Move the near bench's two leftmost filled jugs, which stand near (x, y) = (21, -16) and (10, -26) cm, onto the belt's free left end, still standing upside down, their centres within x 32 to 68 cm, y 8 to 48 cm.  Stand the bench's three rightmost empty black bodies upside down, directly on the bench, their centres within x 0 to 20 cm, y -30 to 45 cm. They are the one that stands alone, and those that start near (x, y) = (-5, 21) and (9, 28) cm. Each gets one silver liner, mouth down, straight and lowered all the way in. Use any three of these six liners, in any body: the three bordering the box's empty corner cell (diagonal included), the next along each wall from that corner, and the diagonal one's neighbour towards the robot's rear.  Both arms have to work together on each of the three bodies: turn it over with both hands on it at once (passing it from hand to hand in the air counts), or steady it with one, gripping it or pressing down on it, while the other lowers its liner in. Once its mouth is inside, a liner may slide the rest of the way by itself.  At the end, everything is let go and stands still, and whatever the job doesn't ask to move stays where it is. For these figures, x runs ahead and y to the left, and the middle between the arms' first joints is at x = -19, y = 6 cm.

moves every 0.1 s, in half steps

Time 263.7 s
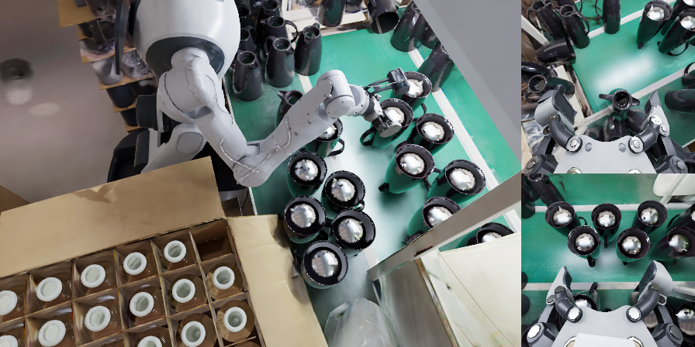C563 R599705405578560518523499403121e493719369 L560702546579558481478499402121e447712561

R484496476506504501500 L502506473502504502460
R471490452512506502500 L506510445503508506460
R462488437513510504500e466494446 L507512428503512506460e513470532
R462490435513510504500e464486437 L507510428505512505460e512462541
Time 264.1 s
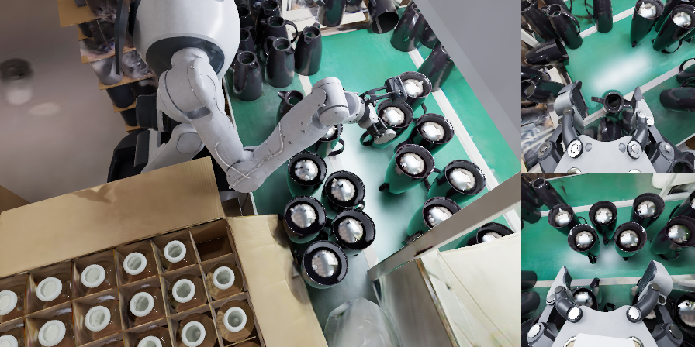C563 R593703397578560520519508402121e489719364 L562704536576561478473499404070e449710563

R464488433511508504500 L504516431507512507460
R464488433513510504500 L505514428505512505463
R462488435513510504500e456488448 L507512428505512505479e535476519
R460490437513510504500e451482441 L507512428503512506491e537470521
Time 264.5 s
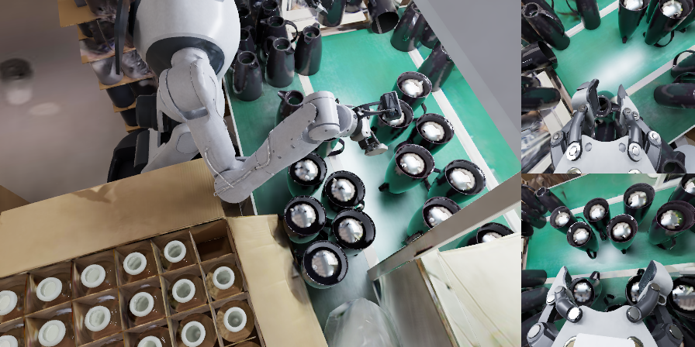C563 R585701385577560522513519403121e482717355 L563708522572565474466501406027e455706567

R461490431510510502500 L508512430505512505500
R462490433512510502500 L508512430505512505500
R462492435513510504500e452486463 L507512428505512505500e550486499
R462490437513510504500e451478457 L507512428503512506500e553480500
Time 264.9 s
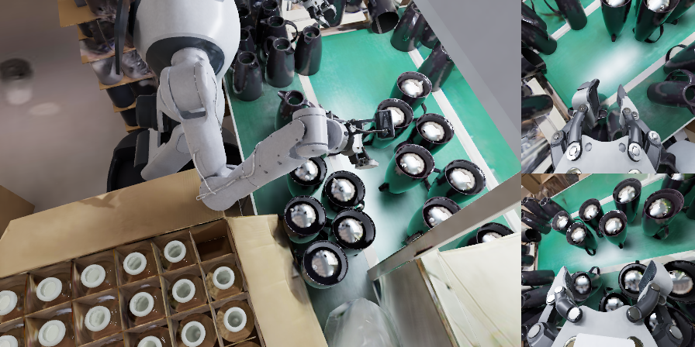C563 R578698373577560523507529405121e473715349 L564710508567568471459502409027e464704567

R462490433511510504500 L508512430505512505500
R462490435513510504500 L508512430505510505500
R462490437515510504500e460488478 L507512428503512506500
R463490439515510506500e455482472 L507512428503512506500e556482485
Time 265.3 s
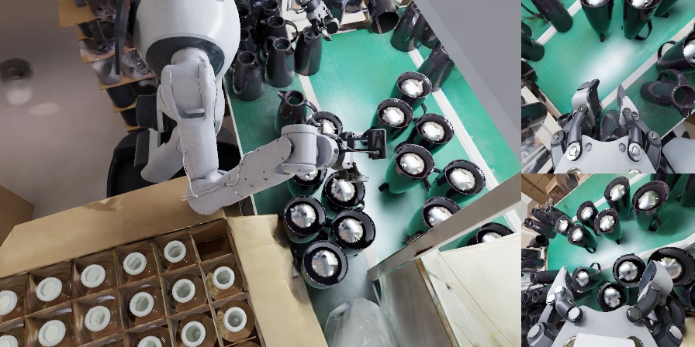C563 R570696361577559525500539408121e465714345 L565713494562572468452502412027e475703562

R462494433511510506500 L507512428503512506500e557474487
R462490435513510504500 L508512432505512505500
R462490437515510504500e465488485 L508512430505510505500
R464490437515510504500e461480480 L507512428505510505500
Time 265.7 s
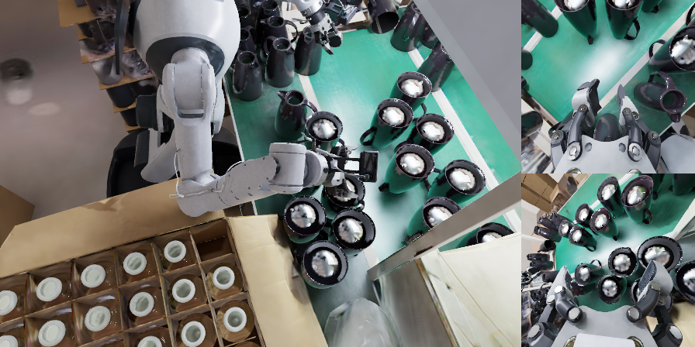C563 R563693349577559526494547412121e459712342 L567716480556575466445503416027e485700557

R462492433513510506500 L507510428503512508500e554474472
R462492435515510506500 L507512428503512508500e555466476
R464490437515508504500e461474480 L510510434505510503500
R465492439513508504500e456468476 L505512428505512505500
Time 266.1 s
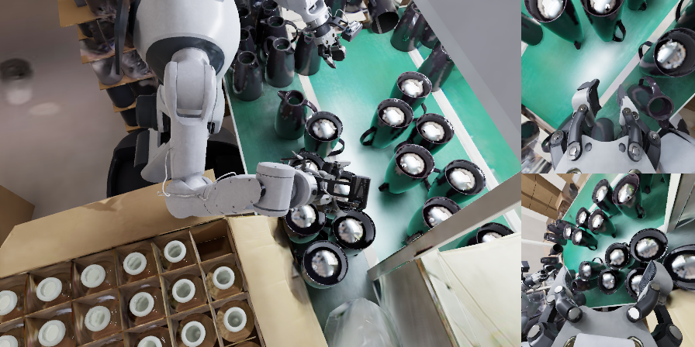C563 R556691338576558529488556418121e453708339 L568719466550579464439502421027e495696551

R478498459505506505500 L508512430505512505500
R491500483 L508512430505510505500e544470459
L506512430503510506500e545464461
Re472476486 L508510432505512505500
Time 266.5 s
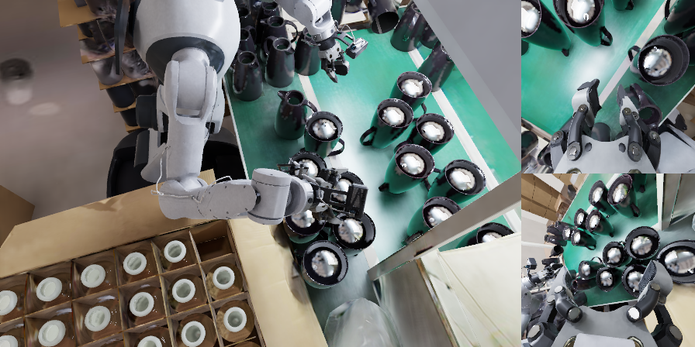C563 R554690334576558528486557419121e450705337 L569721453544582462433501426027e503692542

Re463470483 L508512432505512505500
R497508496 L508512430505510505500
L506516430505510505500e532472445
L506516430503510506500e530468447
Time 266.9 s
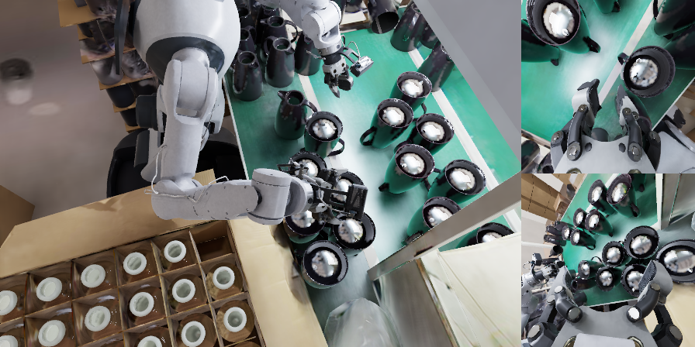C563 R554691334575559528485556419121e446702335 L571724439537584461428500431027e509689531

Re468470487 L506510461503506504500
Re463464485 L505512467503506504500
R498506498 L505516465503506504500
L502516459502506502500
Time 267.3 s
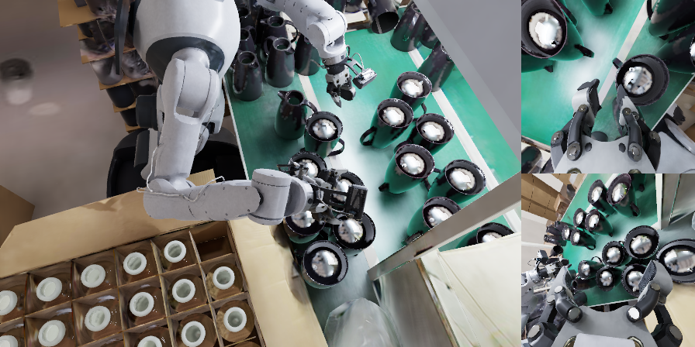C563 R553691334575560528485557419121e443699333 L572727431534586461425500434027e511686524

L502510475e510482482
Re481478493 L502512484e509482491
Re479478493 L505516491502502502500
L501518492
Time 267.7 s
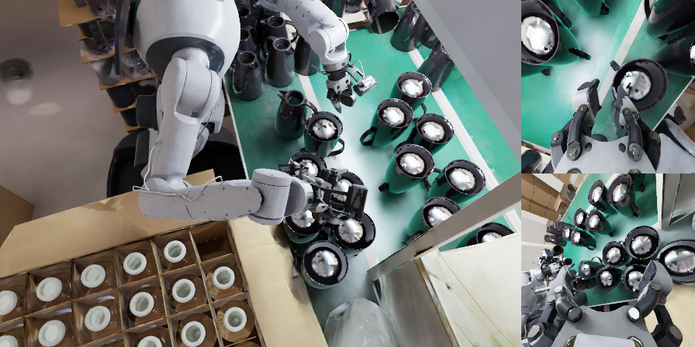C563 R554691334576559528485557419121e441697332 L572730428532586461424500435027e513684521

L500514490
L499512492
L499512492
L499512492
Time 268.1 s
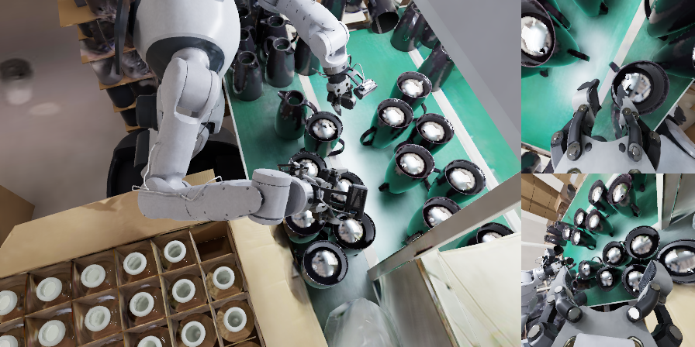C563 R554691334576559528485557419121e441696332 L572732427532586461424500435027e513685519

Re490488498 L499512492
Re490488498 L499512494500502502500e504490497
L499508496e504490499
hold
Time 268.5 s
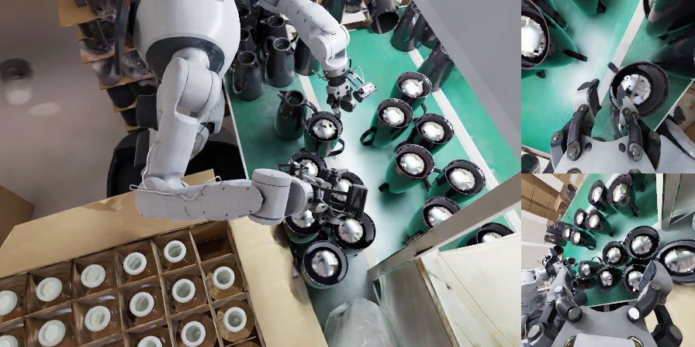C563 R554691334576559528485557419121e440695332 L572734426531587461423499436027e513684519

hold
hold
L500504500
L498508500
L498512500
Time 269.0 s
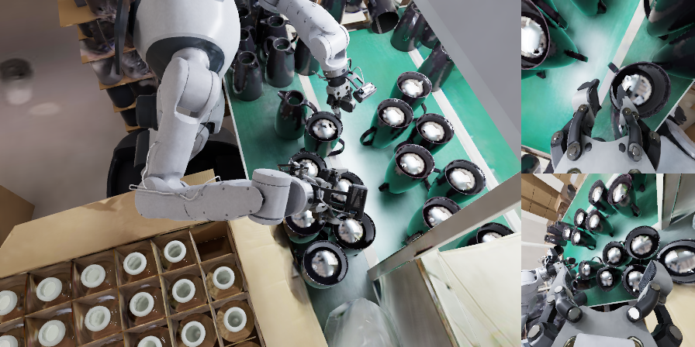C563 R554691334576559528485557419121e440695332 L572734426531587461423499436027e513684519

L496514501
L496514503
L496514503
L496514503
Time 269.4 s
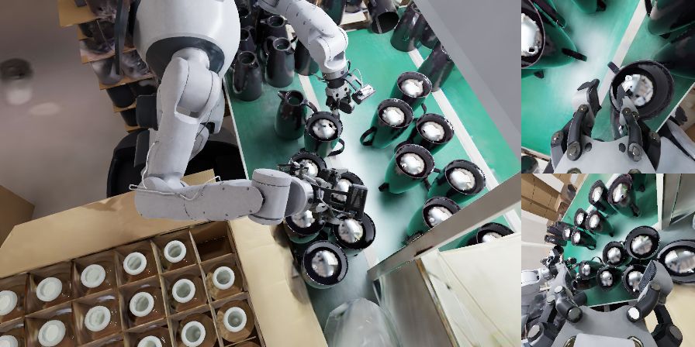C563 R554691334576559528485557419121e440695332 L572736426531587461423499436027e513685519

L496514501
L498516500
L498516500
L496514503
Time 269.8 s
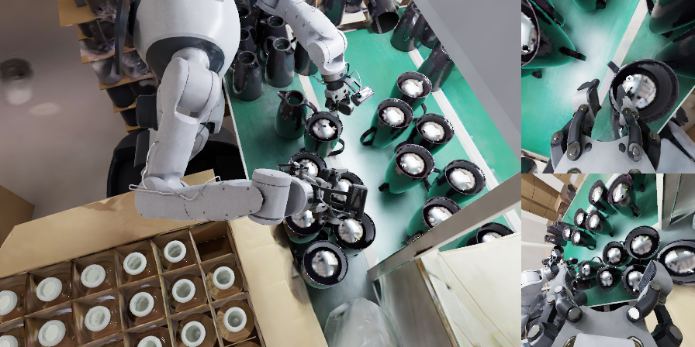C563 R554691334576559528485557419121e440695332 L572739426531587461423499436027e512686519

L496514501
L496514501
L496514503
L496514503
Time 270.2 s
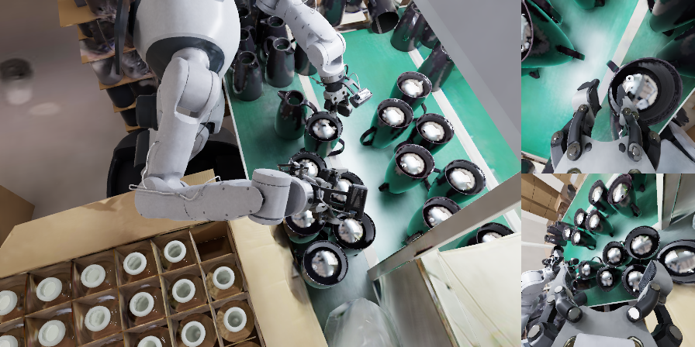C563 R554691334576559528485557419121e440695332 L571741426531587461423499436027e512687519

L498516502
L496516501
L496516503
L496514501
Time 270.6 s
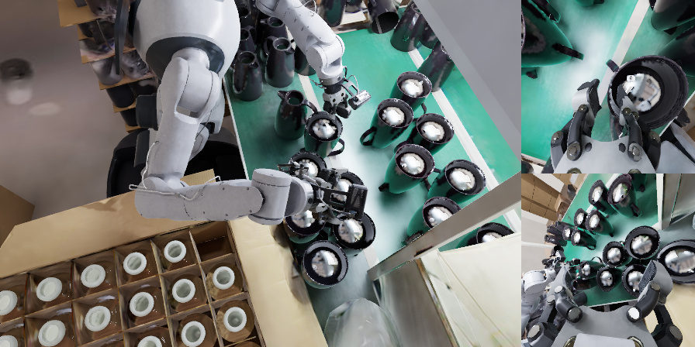C563 R554691334576559528485557419121e440695332 L571743426531587461423499436027e511688519

L498512502
L498508502
L496508503
L496508503
L500500500
hold
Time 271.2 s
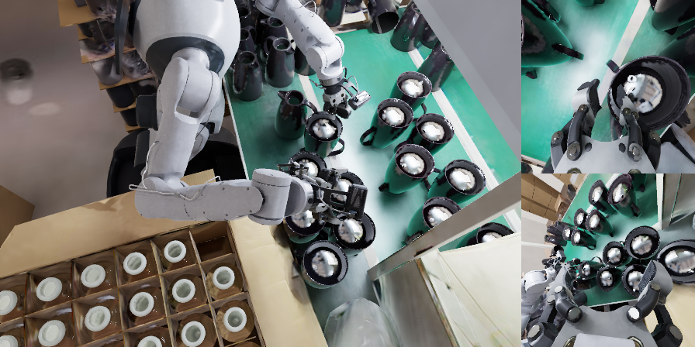C563 R554691334576559528485557419121e440695332 L571744426531587461423499436027e511688519

hold
hold
hold
L500498498500500498473
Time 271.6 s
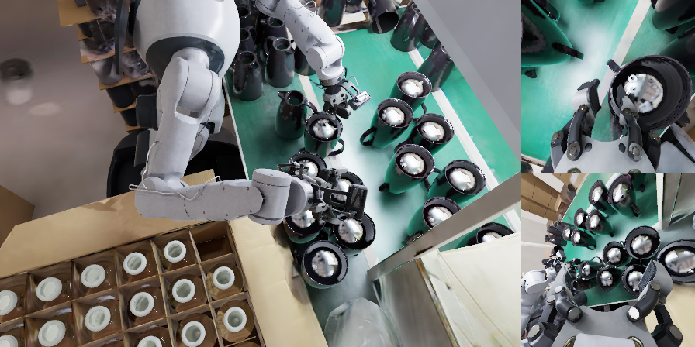C563 R554691334576559528485557419121e440695332 L571744426531587461423499436026e511688519

L500498498500500498473
L500500500500500498485
hold
hold
hold
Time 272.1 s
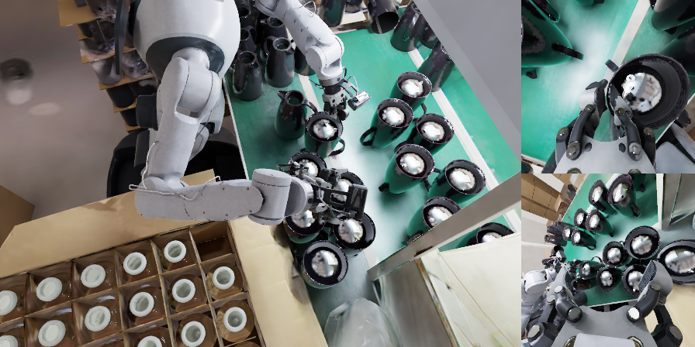C563 R554691334576559528485557419121e440695332 L571744426532587461423500436003e511688519

L502452502
L500404502
L505366495
L505364493
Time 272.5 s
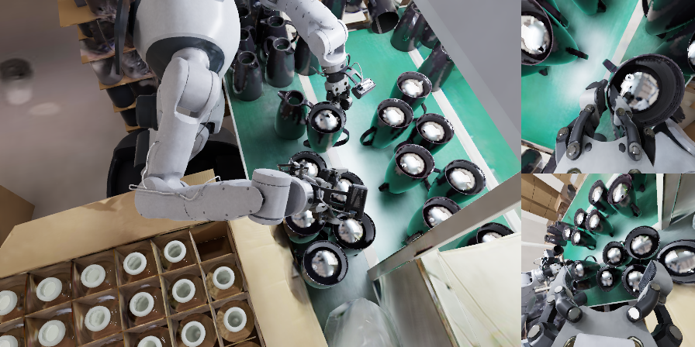C563 R554691334576559528485557419121e440695332 L570727427531587462423500436003e514681520

L504368497
L504366497
L507368509496498499498
L511370523
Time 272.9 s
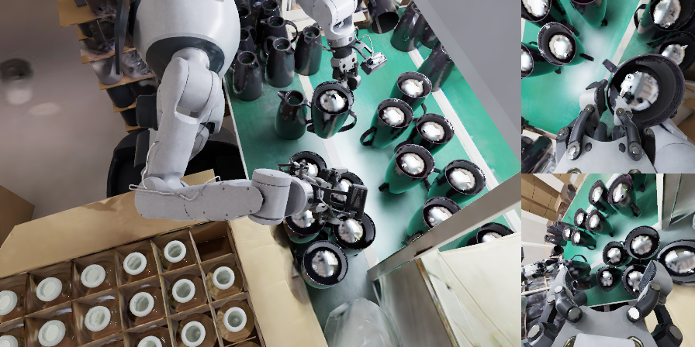C563 R554691334576559528485557419121e440695332 L571703429531587462424499435003e517670521

L518400540498494498498e507424531
L521426547498492498498e502430540
L528456563502490498498
L526472565500490498498
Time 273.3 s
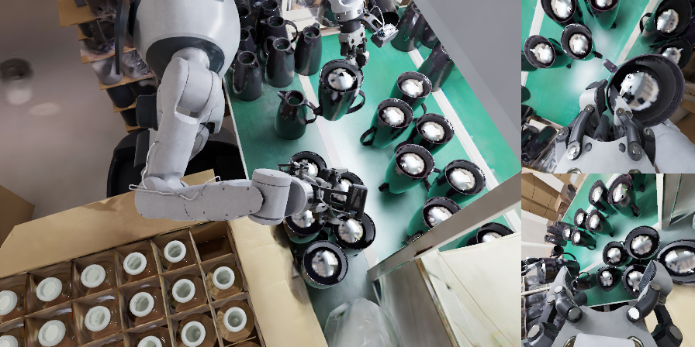C563 R554691334576559528485557419121e440695332 L575692437533587463427499432003e517660527

L524488567498492500498
L522496567498492500498e486476555
L522508567498490500498e484476557
L527510571502490498498
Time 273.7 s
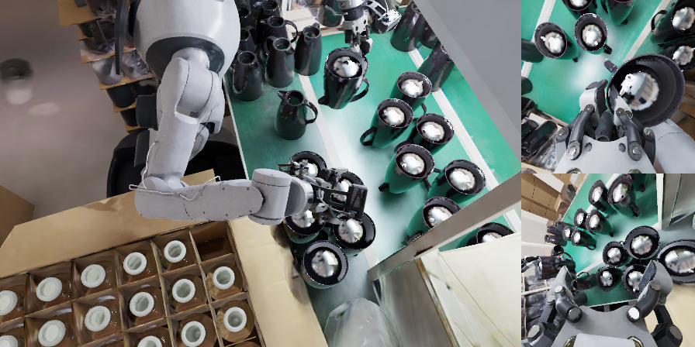C563 R554691334576559528485557419121e440695332 L580692453536587465432498427003e514657538

L524516567500490500498
L522520563498490500498
L522522563498490500498e480498543
L522522565498492500498e480494541
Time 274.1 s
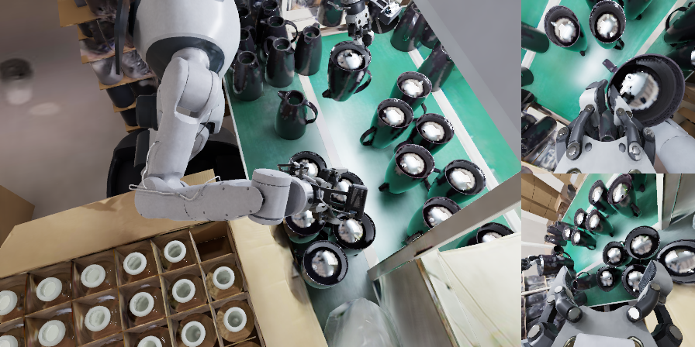C563 R554691334576559528485557419121e440695332 L584697466537586467437497422003e511659546

L522518567500492500498
L524518565500490500498
L524522563498490500498
L524522565498490500498
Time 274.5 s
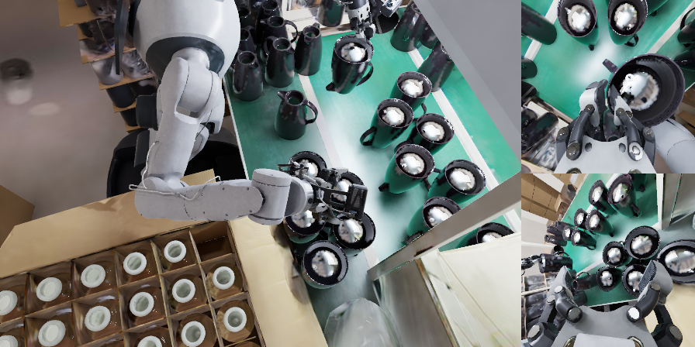C563 R554691334576559528485557419121e440695332 L589701479539587469443497418003e507660552

L524522567498490500498
L524522565498490500498
L524522565500490500498
L524522565500490500498
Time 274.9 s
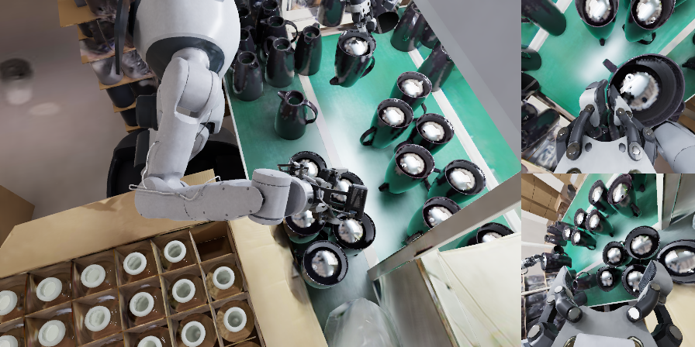C563 R554691334576559528485557419121e440695332 L594706492541587471448496415003e504662557

L524520565498490500498
L522522567498490500498
L524522567498490500498
L524522565498490500498
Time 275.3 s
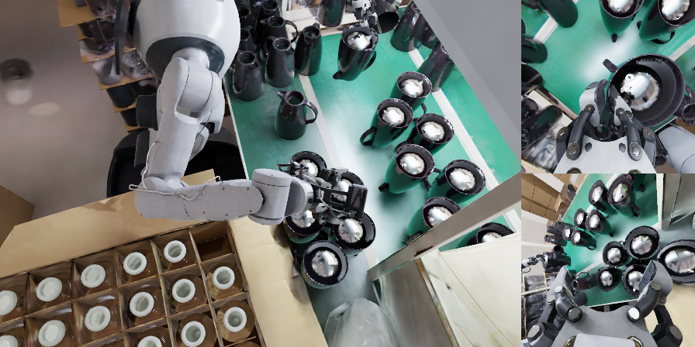C563 R554691334576559528485557419121e440695332 L598711505543587474454496411003e502663560

L524520565498490500498
L522520565498490500498
L524522565498490500498
L524522565500490500498
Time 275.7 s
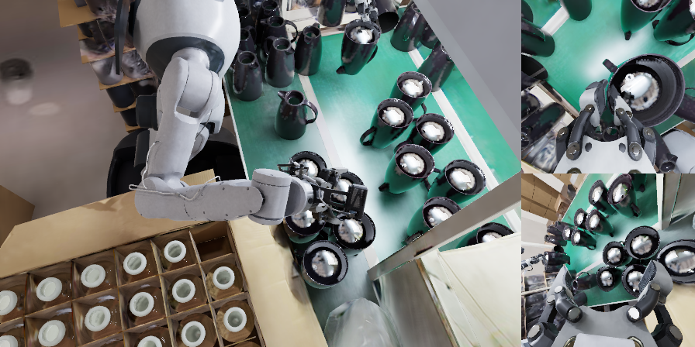C563 R554691334576559528485557419121e440695332 L602716517544587475459495409003e500665561

L524522565500490500498
L524522565498490498498
L521530562498490500498
L521538560498492500498
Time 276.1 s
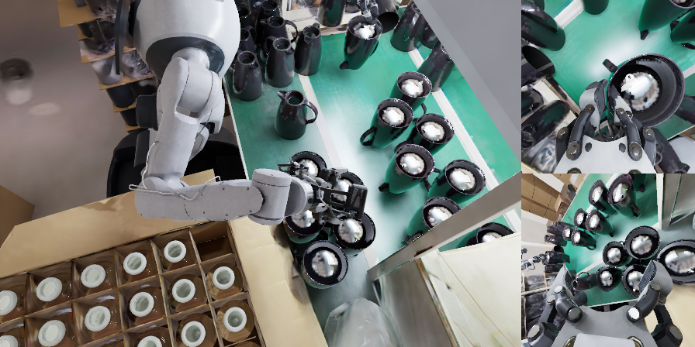C563 R554691334576559528485557419121e440695332 L607722531545586479466495406003e500666561

L519548548498494500498
L514554538498494500498
L507534519
L505532509
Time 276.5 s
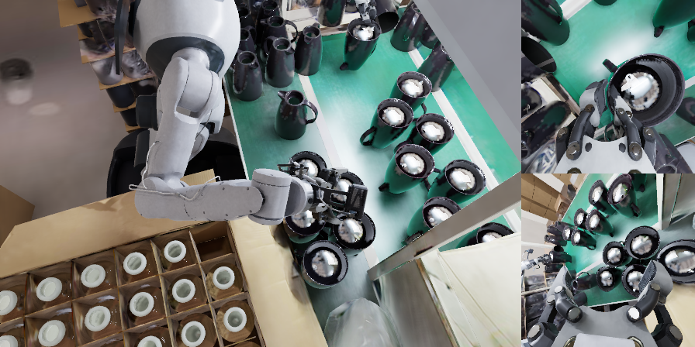C563 R554691334576559528485557419121e440695332 L609731538546586480469494405003e501670559

L507534503500498498498
L503540506
L503526504
L504518499
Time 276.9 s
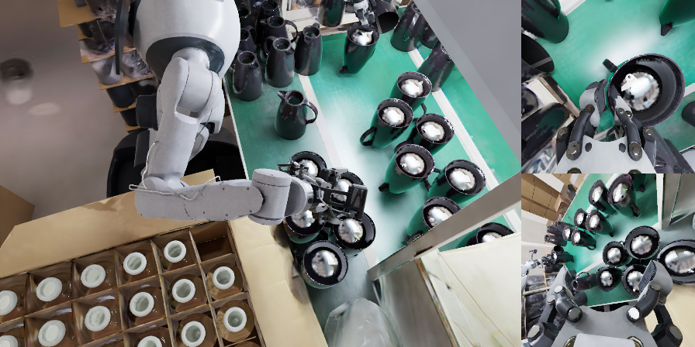C563 R554691334576559528485557419121e440695332 L610738540546586481470495405003e502672558

L503516495
L501518496
L501514496
L502510498
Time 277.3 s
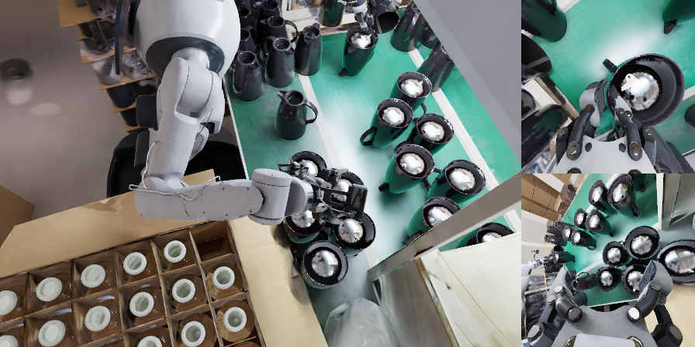C563 R554691334576559528485557419121e440695332 L610741540546587481470495405003e502673557

L501508496
L501508496e501514492
L503508495e503514491
L503504493
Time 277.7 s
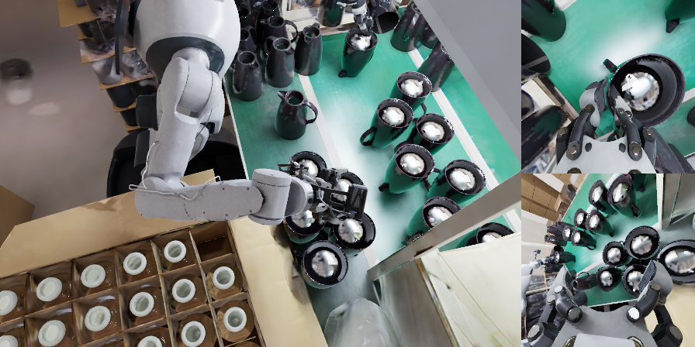C563 R554691334576559528485557419121e440695332 L610743540546586481470495405002e502675556

L501502496
L501500496
L501500496
L501500496
L501500494
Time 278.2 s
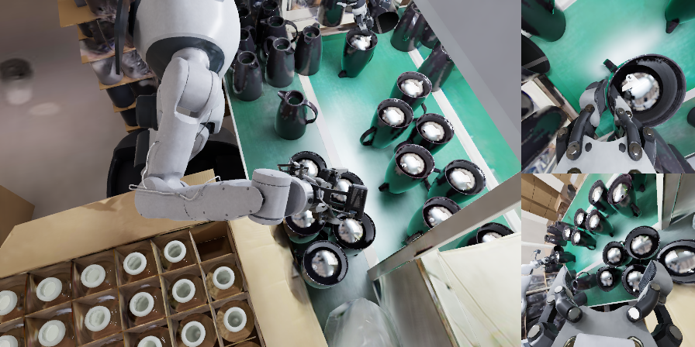C563 R554691334576559528485557419121e440695332 L610744540547586481470495405002e502675556

L499500496
L499498496
hold
hold
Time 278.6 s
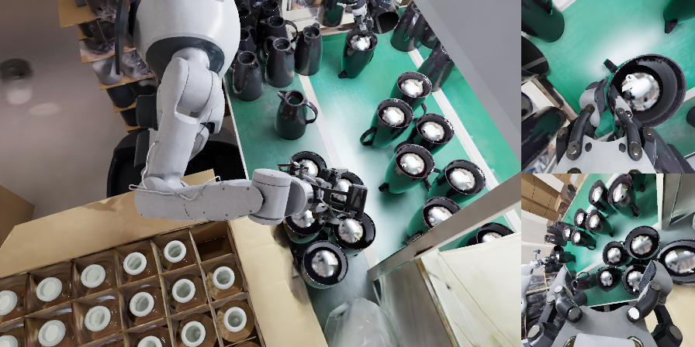C563 R554691334576559528485557419121e440695332 L610744539546586480470494405002e502676556

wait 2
L500500502500500500525
L500500502500500500525
L500500502500500500518
hold
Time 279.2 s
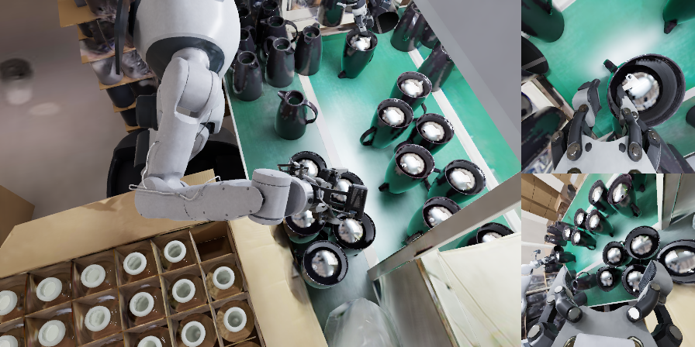C563 R554691334576559528485557419121e440695332 L610744539546586480470494405025e502675556

hold
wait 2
L500452498
L497404494
L496402472499502496500
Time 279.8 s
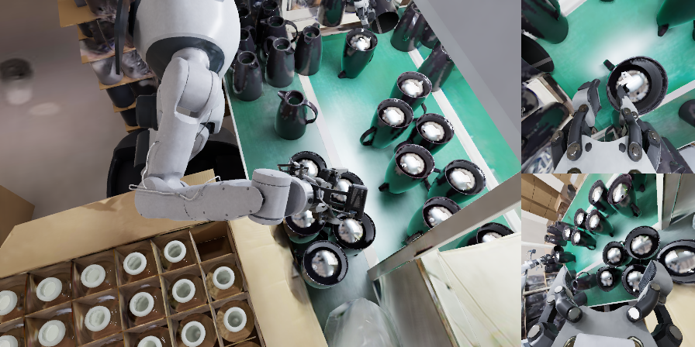C563 R554691334576559528485557419121e440695332 L609733538546586480470494405025e501672559

L487434453499506496500
L476474437500508500500
L476488433500508498500
L473498429498508498500
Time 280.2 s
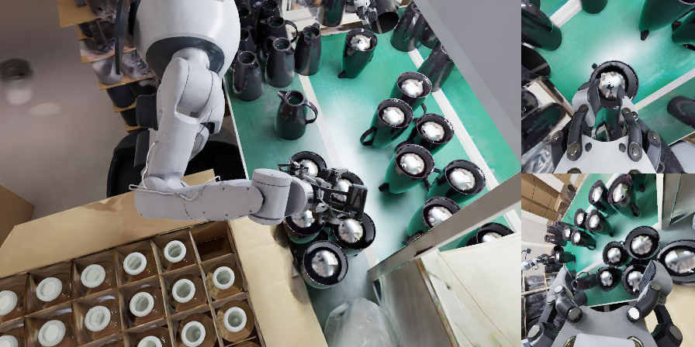C563 R554691334576559528485557419121e440695332 L606726526547585478466494406025e499671561

L472504431498508498500
L474504431500508498500e496522499
L473504429500508498500e497524494
L471504426498508500500
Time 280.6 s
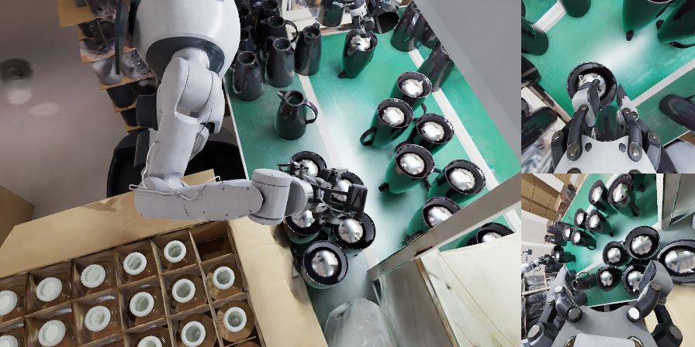C563 R554691334576559528485557419121e440695332 L601726513547584475461494408025e498674561

L471502428500508500500
L473502429500508498500
L471504428500510498500
L471506428500510498500
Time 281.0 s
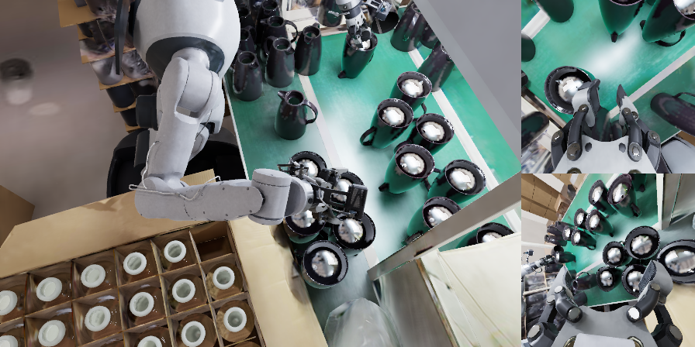C563 R554691334576559528485557419121e440695332 L596726499547584472456495410025e499675560

L471504428500508498500
L471504428500508500500
L471504428500510500500
L471504429500508498500e509522478
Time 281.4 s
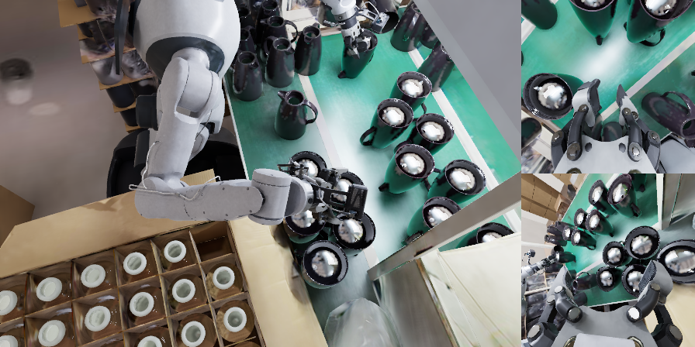C563 R554691334576559528485557419121e440695332 L591726485547583470452495413025e501677557

L471504429500508498500e509524476
L471504426498508500500
L471502428498508498500
L471502429500508498500
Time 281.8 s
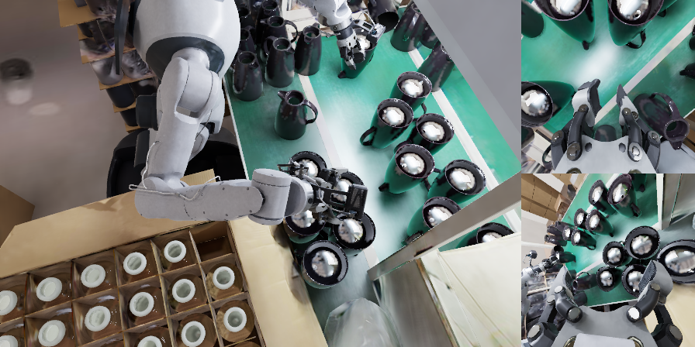C563 R554691334576559528485557419121e440695332 L586725472547582466448495415025e504680552

L471504428500508498500
L471502428500510498500
L471502428500510498500
L473500429500508498500
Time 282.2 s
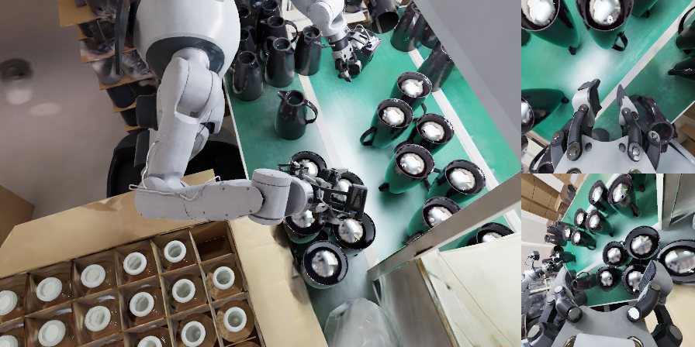C563 R554691334576559528485557419121e440695332 L581726458546581464443496418025e506681546

L473500429500508498500
L473500429500508498500e512516458
L471500429500508498500e512518456
L469502428498508500500
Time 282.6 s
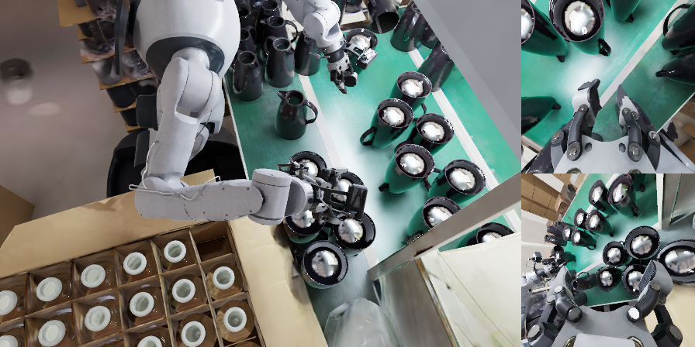C563 R554691334576559528485557419121e440695332 L576725444545580461438496421025e509683538

L471502429500508498500
L472504431500508498500
L473502429500508498500
L475500431500506498500
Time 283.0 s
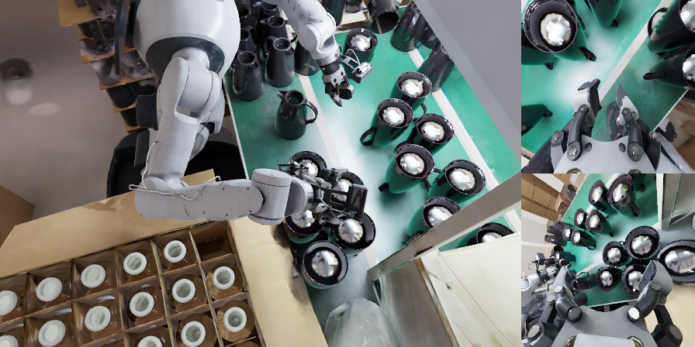C563 R554691334576559528485557419121e440695332 L571725432544579458435497424025e511684530

L473500429500506498500
L474500431500508498500
L474500431500508498500
L475500431500508498500
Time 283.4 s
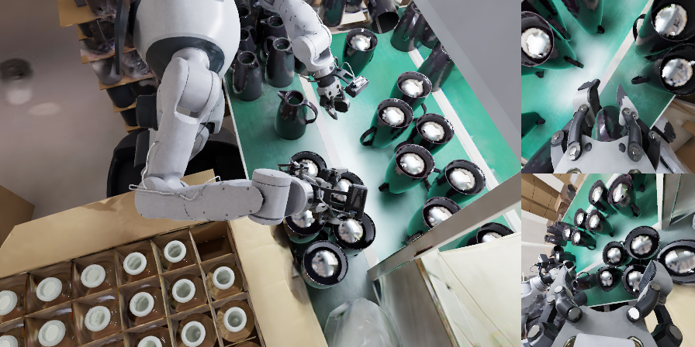C563 R554691334576559528485557419121e440695332 L566725418543579456431497427025e513684520

L473500429500508498500e498510444
L474500431500506498500e496510444
L469502430498506500500
L472504431500508498500
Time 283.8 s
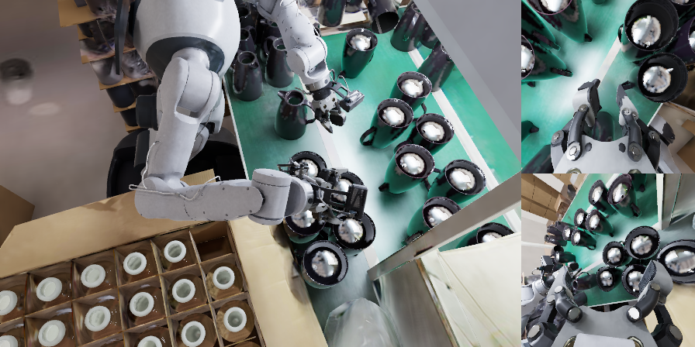C563 R554691334576559528485557419121e440695332 L561725402542577453427498431025e512685508

L474506431500508498500
L474506437500506498500
L484504458
L487514470500504500500
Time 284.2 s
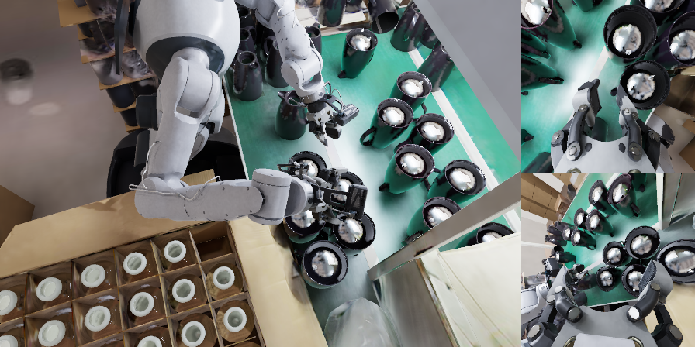C563 R554691334576559528485557419121e440695332 L557725392541577451425499434025e511685500

L492520475
L488522475500502500500
L489518479
L489518483502502500500
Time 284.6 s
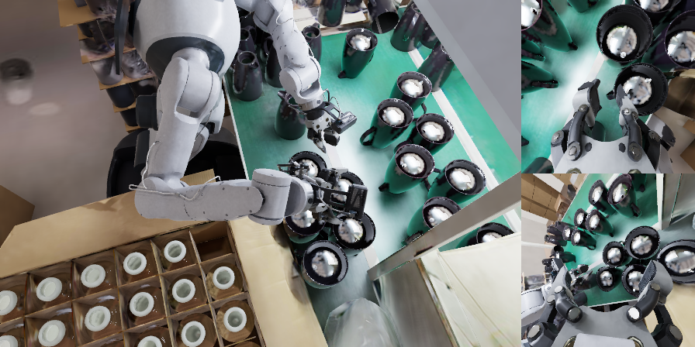C563 R554691334576559528485557419121e440695332 L556728388541576450424499435025e510685496

L492514487
L494512489500502500500
L494510489
L495510491
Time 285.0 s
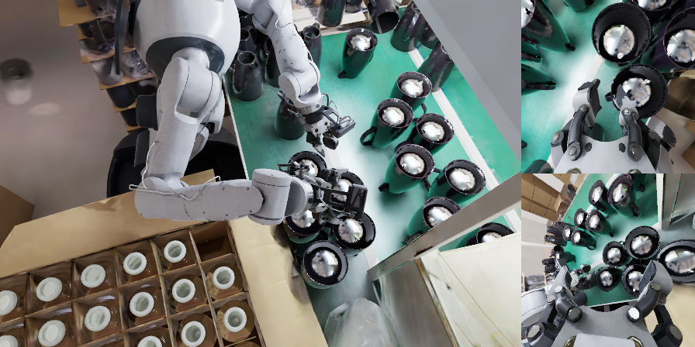C563 R554691334576559528485557419121e440695332 L555730385541577450423499436025e509686494

L492510489
L495510491500502500500
L495508495e502494498
L498504498e504492501
